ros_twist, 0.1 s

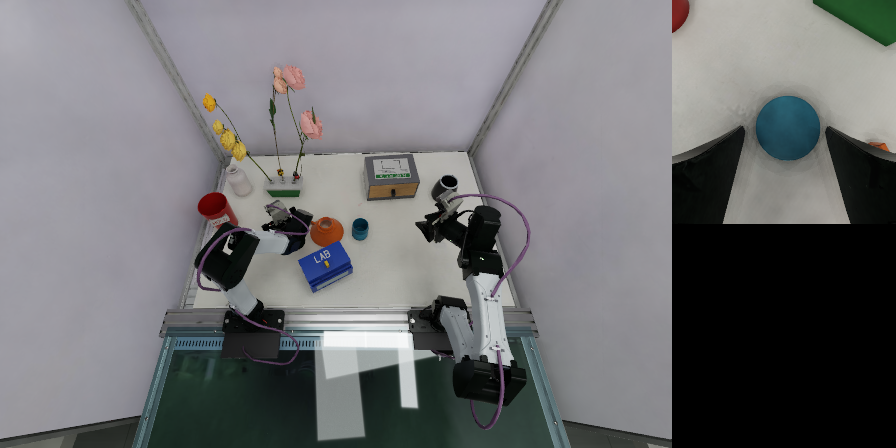R 256 -239 235, 77 57 -30, -60 80 -3, 35. L 344 241 35, 71 50 -50, 59 -81 2, 86. Camera -170 0 962, 50 3 -87, 0 -100 -3

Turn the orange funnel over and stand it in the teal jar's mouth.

right_twist: {linear: {x: -0.001, y: 0.001, z: -0.027}, angular: {x: -0.06, y: 0.00, z: 0.01}}
right_gripper: {position: 0.035}
left_twist: {linear: {x: -0.008, y: -0.072, z: 0.098}, angular: {x: -0.39, y: 0.19, z: -0.10}}
left_gripper: {position: 0.086}
